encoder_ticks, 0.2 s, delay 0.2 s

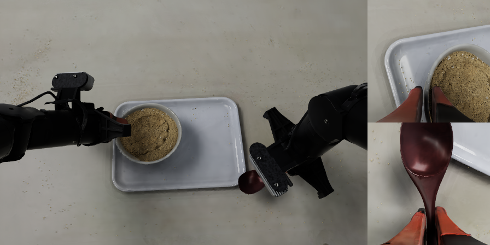R joints 21 95 -48 7 45 -100, 247 -179 47, 2 8 -100, 89 45 5, 10. L joints -14 102 -43 -80 28 71, 336 122 57, 37 -53 -76, -31 -84 44, 6. Camera 64 9 642, 42 -2 -91, -4 -100 0
2292,3134,1505,2130,2563,910,10,1885,3204,1556,1132,2366,2851,6

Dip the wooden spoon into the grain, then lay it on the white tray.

2461,3042,1536,1927,2348,1513,0,1885,3204,1556,1133,2366,2849,2
